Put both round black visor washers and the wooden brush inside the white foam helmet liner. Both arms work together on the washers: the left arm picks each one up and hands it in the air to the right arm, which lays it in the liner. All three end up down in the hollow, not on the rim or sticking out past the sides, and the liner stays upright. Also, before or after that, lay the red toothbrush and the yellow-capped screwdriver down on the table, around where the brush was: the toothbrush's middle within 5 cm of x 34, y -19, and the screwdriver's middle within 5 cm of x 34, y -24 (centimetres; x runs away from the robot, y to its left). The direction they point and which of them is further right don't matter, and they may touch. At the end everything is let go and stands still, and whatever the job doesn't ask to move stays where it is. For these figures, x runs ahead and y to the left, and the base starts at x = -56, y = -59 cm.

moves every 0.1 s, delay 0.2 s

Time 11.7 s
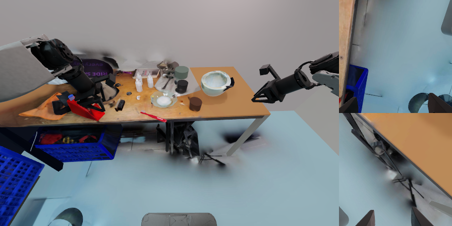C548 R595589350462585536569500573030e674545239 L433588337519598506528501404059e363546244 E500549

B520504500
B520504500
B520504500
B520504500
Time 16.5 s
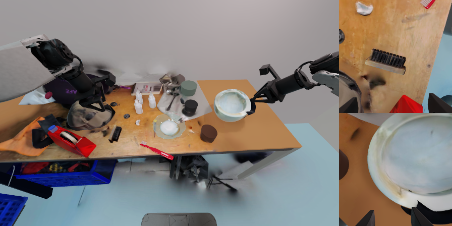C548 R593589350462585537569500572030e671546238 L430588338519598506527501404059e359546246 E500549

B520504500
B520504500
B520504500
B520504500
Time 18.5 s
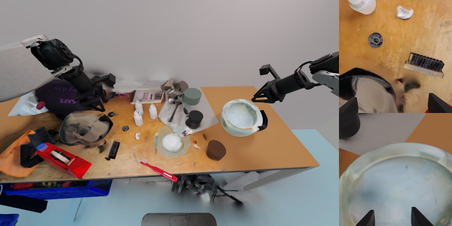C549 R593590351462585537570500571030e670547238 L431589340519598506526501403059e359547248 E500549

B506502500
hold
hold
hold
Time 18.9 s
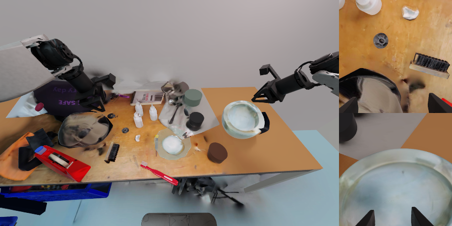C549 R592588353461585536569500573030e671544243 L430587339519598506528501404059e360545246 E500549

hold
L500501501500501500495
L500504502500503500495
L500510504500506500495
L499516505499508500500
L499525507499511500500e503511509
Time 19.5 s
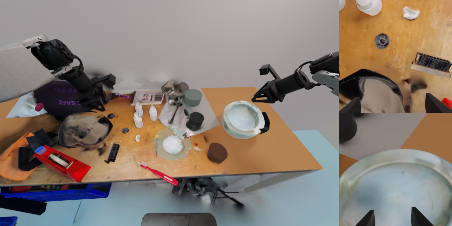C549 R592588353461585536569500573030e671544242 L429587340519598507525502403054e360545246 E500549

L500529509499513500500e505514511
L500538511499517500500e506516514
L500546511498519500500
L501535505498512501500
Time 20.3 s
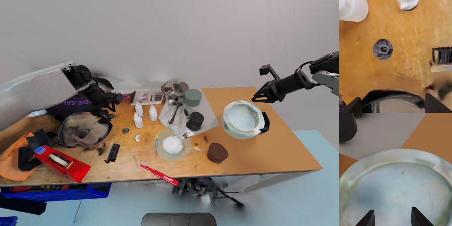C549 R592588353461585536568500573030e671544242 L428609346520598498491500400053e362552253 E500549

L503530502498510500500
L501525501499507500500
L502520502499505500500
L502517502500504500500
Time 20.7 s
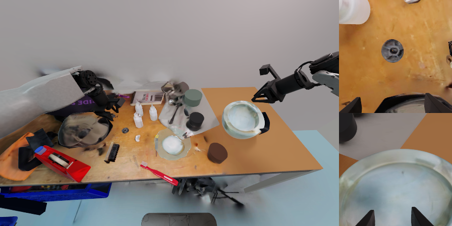C549 R592588353461585536569500573030e671544242 L428617349519598496478501402053e364556257 E500549

L502514503500504500500
L504512502
L503512500
L503512499e502509501
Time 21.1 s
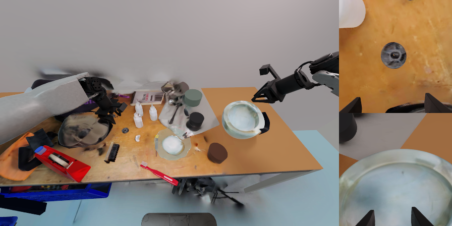C549 R592588353461585536569500573030e671544242 L429623350519598495473501404053e365558258 E500549

L502508499e502508500
L502509499
L501511497
L502506500
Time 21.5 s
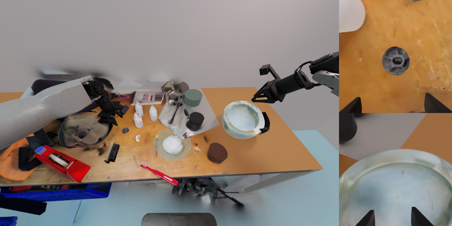C549 R592588353461585536569500573030e671544242 L430628350520598495473501404053e366561259 E500549

L502504501
L502503501
hold
hold
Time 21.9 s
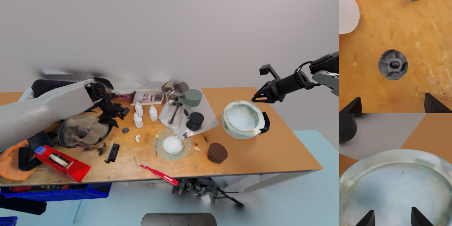C549 R592588353461585536569500573030e671544242 L430630349519598495473500404053e366561259 E500549

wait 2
L501503500
L501506499
L502514498
L503521497500501501500
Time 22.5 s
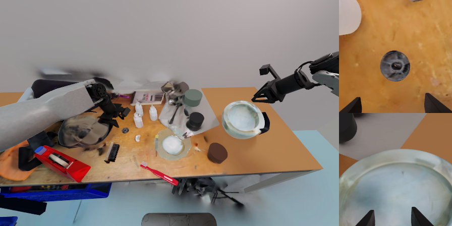C549 R592588353461585536569500573030e671544242 L430631350519598495473501404053e367562259 E500549

L504526496
L505527496
L505523497
L504518498e503511500
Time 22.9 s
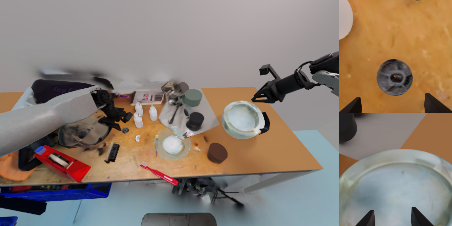C549 R592588353461585536569500573030e671544242 L431640349519598496472501404053e367564260 E500549

L503511499e502510499
L502510498
L501508496
L501503499
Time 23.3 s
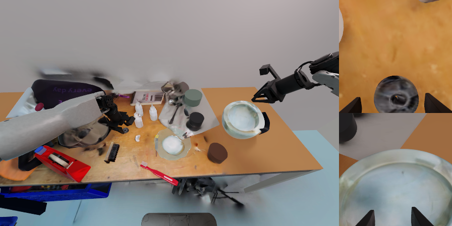C549 R592588353461585536569500573030e671544242 L433646349519598495472501404053e369568260 E500549

L500500500501500500493
L500500500501500500493
L500499499500500500486
L500500499500500500486
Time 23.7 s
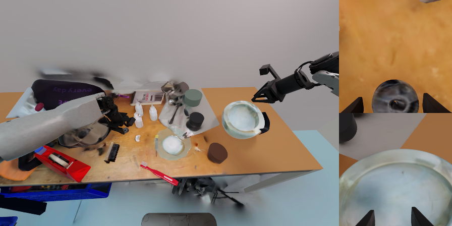C549 R592588353461585536569500573030e671544242 L433647349519598496472501404048e369569261 E500549

L500500499500500500486
L499500498500500500486
L499500498500500500493
L499500499500500500493
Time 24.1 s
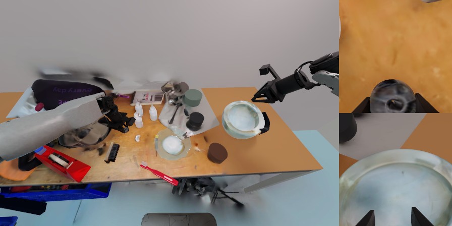C549 R592588353461585536569500573030e671544242 L433647349519598496472502404036e369569261 E500549

L500496499499500500493
L499493499
L498482500
L496473500
L495466501
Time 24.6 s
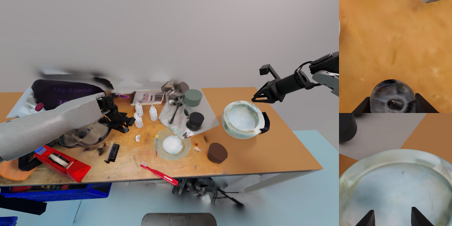C549 R592588353461585536569500573030e671544242 L433647349519598495472501404036e369568260 E500549

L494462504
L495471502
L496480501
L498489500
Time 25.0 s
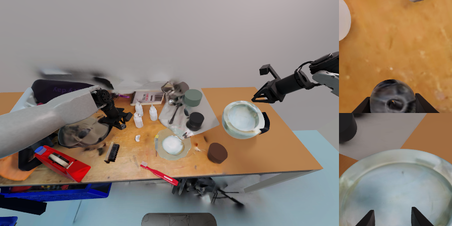C549 R592588353461585536569500573030e671544242 L431637349518598495472501404036e367566259 E500549

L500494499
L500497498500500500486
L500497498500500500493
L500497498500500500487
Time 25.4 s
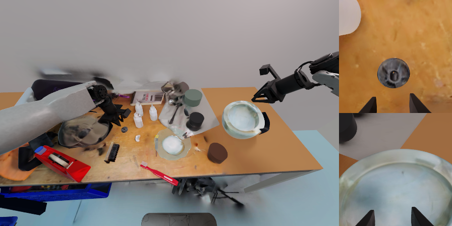C549 R592588353461585536569500573030e671544242 L430633350518598496472502404025e367564259 E500549

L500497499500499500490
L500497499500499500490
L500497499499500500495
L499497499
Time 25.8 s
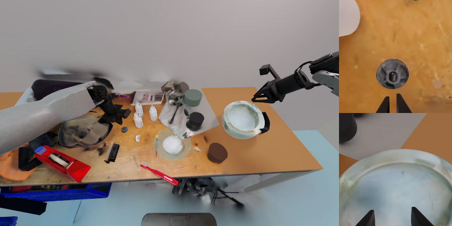C549 R592588353461585536569500573030e671544242 L431632350518598496472501404004e367564259 E500549

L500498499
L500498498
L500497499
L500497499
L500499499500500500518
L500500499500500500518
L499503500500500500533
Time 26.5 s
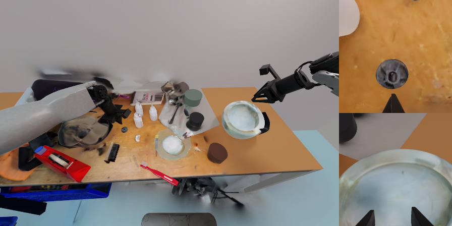C549 R592588353461585536569500573030e671544242 L431632350518598496472501404001e367564259 E500549

L499506501500500500521
L499509501500500500530
L499509501499500500520
L500507500499500500512
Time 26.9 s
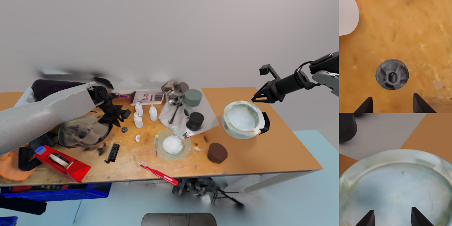C549 R592588353461585536569500573030e671544242 L430634350518598496472502404038e367564259 E500549

L501506501
L500506501
L500505501
L500503500
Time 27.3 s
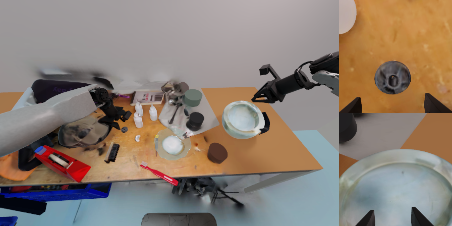C549 R592588353461585536569500573030e671544242 L430638350518598496473501404053e367565260 E500549

L500503500
hold
hold
hold
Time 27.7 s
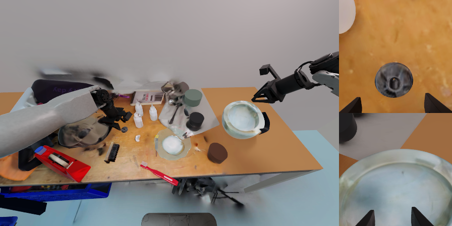C549 R592588353461585536569500573030e671544242 L430639351518598496473501404053e368566260 E500549

hold
L500498500
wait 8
L500500500
L500502500
L501507500
L502511499
L503509499
L503508499500500499500
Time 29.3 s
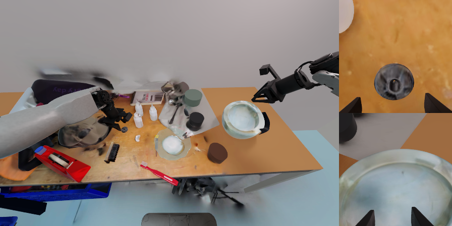C549 R592588353461585536569500573030e671544242 L430641351518598496472501404053e368566260 E500549

L502506500
L501506500
L501505499
L502505500
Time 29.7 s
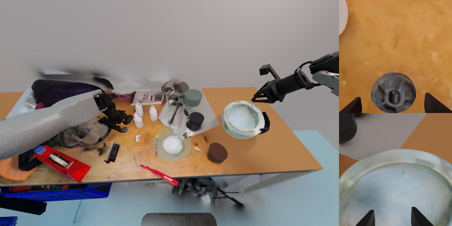C549 R592588353461585536569500573030e671544242 L431644350519598496472501404053e368568260 E500549

L502505500
L502504500
L501502500
L501500500500499500493
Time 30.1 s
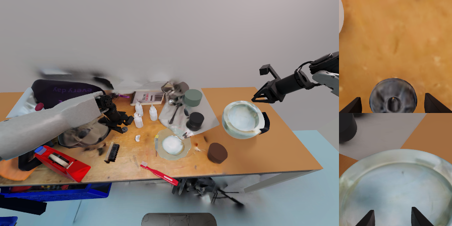C549 R592588353461585536569500573030e671544242 L431646350519598496472501404053e369568260 E500549

L501500501500499500493
L500500500500500500486
L500499500500500500486
L500499500500500500486
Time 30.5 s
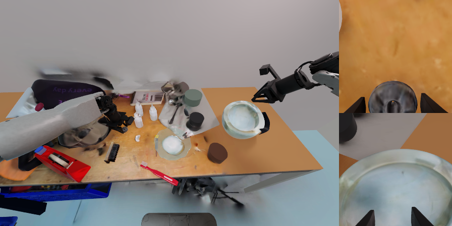C549 R592588353461585536569500573030e671544242 L431647350519598496472501404044e369569261 E500549

L500499500500499500486
L500499500500499500493
L500499500500500500493
L500499500500500500493
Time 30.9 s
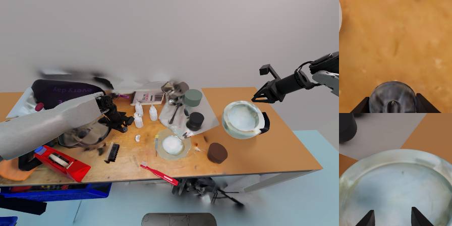C549 R592588353461585536569500573030e671544242 L431647350519598496472501404038e369569261 E500549

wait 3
L500495500
L500492500
L498481501
L496473501
L495465503
L493462505
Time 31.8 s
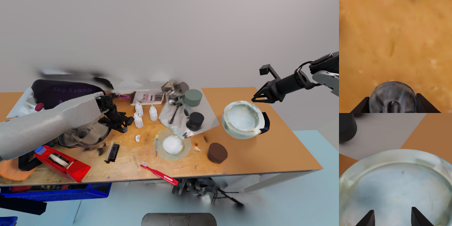C549 R592588353461585536569500573030e671544242 L431646349518598494472500404038e368568260 E500549

L495470503
L497480501
L499489500
L500494500
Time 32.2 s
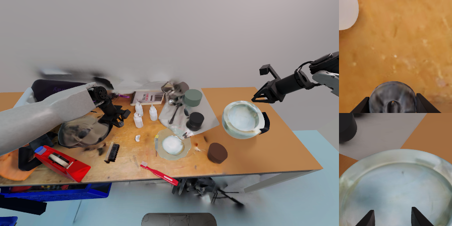C549 R592588353461585536569500573030e671544242 L429634351518598496472501404038e367565259 E500549

L500497499
L500497499
L500497499
L500497499
L500498499
L500497500
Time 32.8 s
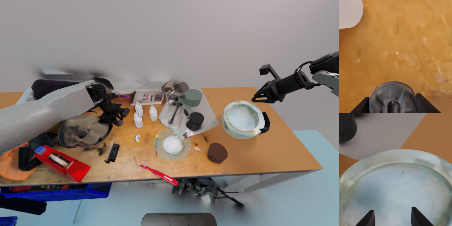C549 R592588353461585536569500573030e671544243 L429632351519598496472501404038e367564259 E500549

L500498500
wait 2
L500498500
L500498500
L500498500
L501498500
hold
R496499500499500501500 L503495500501500498490
R492499499499501502500 L505491500501499497490
R483500498498502503500 L510483500502498495490
R475501497497502504500 L514477501504498493490
R464503494495501506500 L519471501505498491490
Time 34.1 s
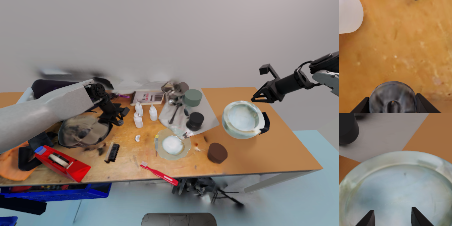C549 R590587354460584537571503571030e671544244 L431630350523597496474503404038e366563258 E500549

R460503494494502507500 L521469501505497490490
R467503495495501505500 L516475500504497492490
R467503495495501505500 L519478499505498492490
R464502496495502507500 L523478500505497490490
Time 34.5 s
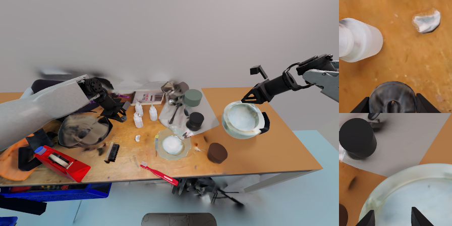C549 R579589352455583533572513568030e669543248 L438620350534594502477511403038e365562256 E500549

R459503495495502508500e493512520 L527476499505497489490
R458503495495502507500e492517521 L529480500505497490490
R456507494494504508500e491519522 L531486498505497490490
R450512490491504510500e489518525 L533489497505497490490
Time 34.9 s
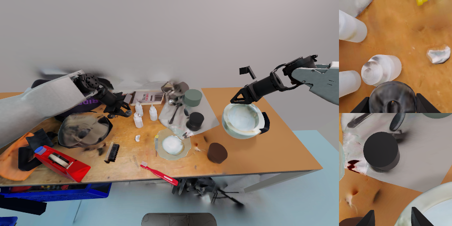C549 R567588351449581530573522565030e667543255 L448610351546588511483521404038e364561254 E500549

R444513489491503511500e487516528 L535494496504498489490
R444511489491503510500e486513528 L536496498504498489490e503513502
R451510490492502508500 L538498498505498490490e505515503
R474506494496500504500 L526503497503499493490
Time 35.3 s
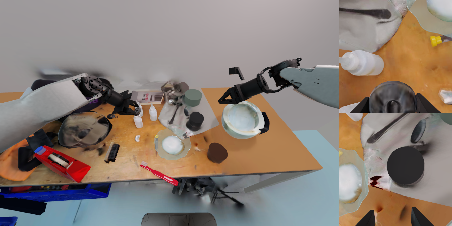C549 R552590350442577527573535558030e664548261 L460606350558579520491530405038e364562253 E500549

R476502496497501505500 L529507493501499493490
R471500497496503506500 L533503497503498492490
R463501496495503507500 L539500500505497490490
R471501495497501504500e490512515 L530500496502500493490
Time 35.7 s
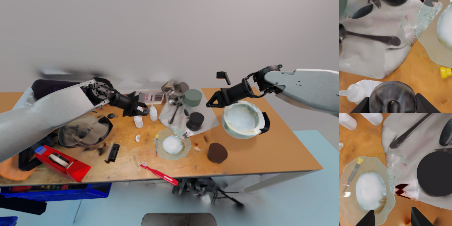C549 R540592348437574524572545553030e660550268 L471606350566571526498536407038e365567254 E500549

R472502495497501505500e489515515 L528501496502500493490
R468507494495502507500 L531500499504498491490
R467511494494502506500 L532499499504498491490
R465507495495501505500 L532502494502500493490
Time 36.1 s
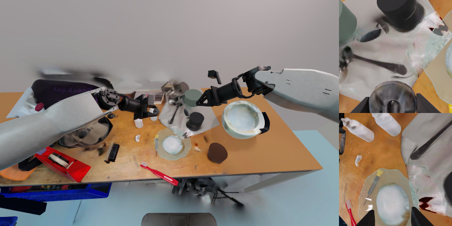C549 R529591347432569523570553549030e656554274 L483606350572562532505541409038e367571256 E500548

R469504498497502504500 L527502496502500494490
R474505500498502504500e485527513 L521501499502499494490e508515504
R484506497497501503500 L513500498501500496490e505511501
R488514496496500501500 L509502498
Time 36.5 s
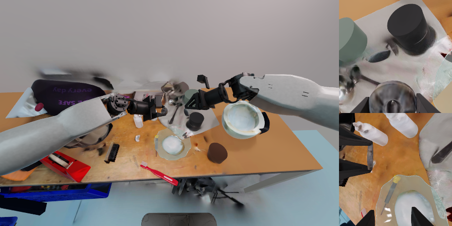C549 R516593346428565522567559545030e651558280 L493606350577553536511544411038e370575258 E500548

R488513498497500501500e492509506 L507503498500500499490
R488507499 L506499501
R488499501500500501500 L506498501502499498490
R493497502 L505498500
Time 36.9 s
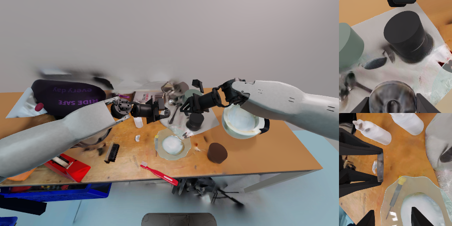C549 R512599345427565520567562541030e647566282 L496608349579551536513543411038e371579259 E500548

R494500502 L503498500
R494501502e495512502 L502499500
R493502502e494514502 L502498501
R494506499 L501498501
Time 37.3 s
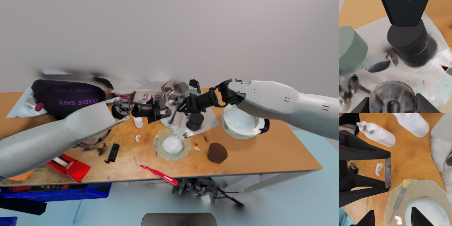C549 R509598345426564520566562542030e645567284 L497607350579549537514544412038e371579259 E500548

R497509497 L501499501
R498503500
R498500501
R498499501e498505500
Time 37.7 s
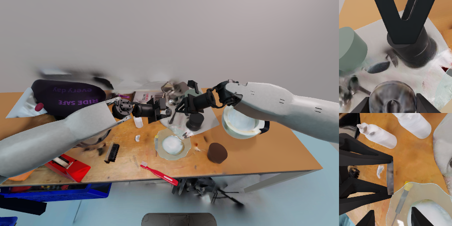C549 R507600345426564520566563541030e644571285 L497607349579549537514545412038e371579259 E500548

R499498500e498505499
hold
R500503498
L500498500
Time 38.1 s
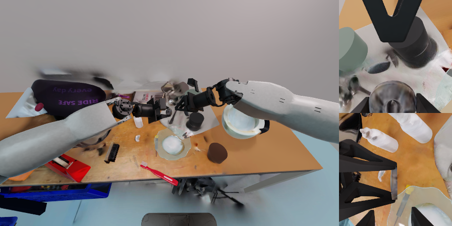C549 R507598346426563521566563541030e643572285 L498607350579549537514545412038e371579259 E500548

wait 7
R498500501
R496501502
R492504504
R488506505
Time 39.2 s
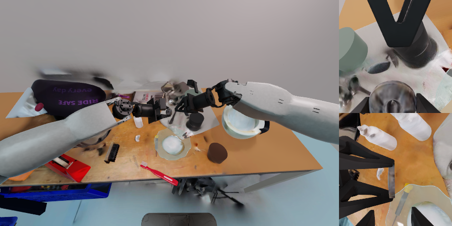C549 R507599346426564521566563541030e643572285 L498607350579549537514545412038e371579259 E500548

R486508505e487517506
R486507503e487519504
R488509501499500502500
R493508499
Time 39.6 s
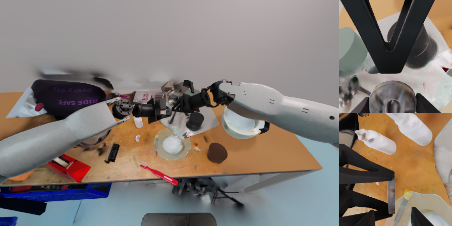C549 R503601349426564521566562542030e639575287 L498607350579549537514545412038e371579259 E500548

R496503502
R495502502
R493502502e492512501
R493501501e491514501
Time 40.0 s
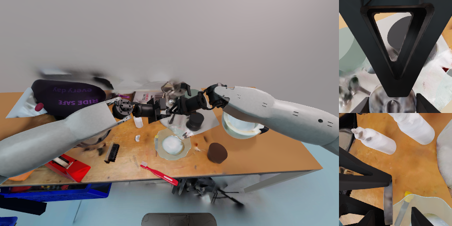C549 R500605349426564520566563541030e636580288 L498607350579549537514545412038e371579259 E500548

R494505500
R495508498
R497502501500500500493
R499498501500501500493
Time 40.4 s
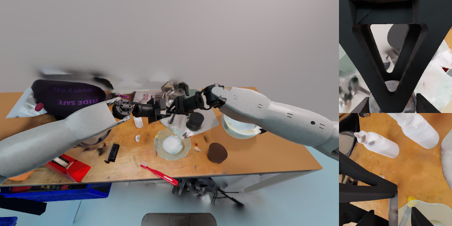C549 R498606349425563521565564541030e634584288 L498607350579549537514545412038e371579259 E500548

R500497501500501500486
R500497500500500500487
R500497500500500500489
R500497501500500500493
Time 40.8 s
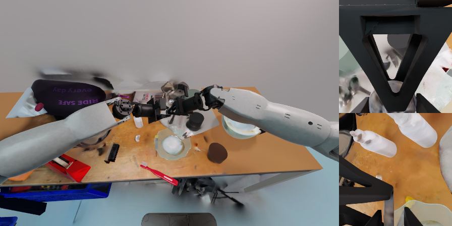C549 R497607349426564521566563541014e633584289 L498607350579549537514545412038e371579259 E500548

R501497501500501500495
R501497501500501500495
R501498501500501500495
R501498501
